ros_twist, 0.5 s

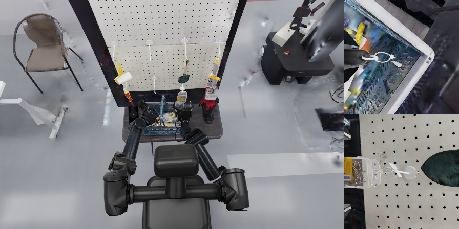R 555 -61 322, 99 2 -12, 1 -100 -6, 89. L 579 145 103, 50 -4 -86, 44 -85 29, 21. Camera -81 -1 1400, 46 1 -89, -2 -100 -2

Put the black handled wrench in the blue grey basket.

right_twist: {linear: {x: 0.000, y: 0.000, z: 0.000}, angular: {x: 0.00, y: 0.00, z: 0.00}}
right_gripper: {position: 0.088}
left_twist: {linear: {x: -0.001, y: 0.000, z: -0.068}, angular: {x: -0.11, y: 0.21, z: 0.05}}
left_gripper: {position: 0.000}
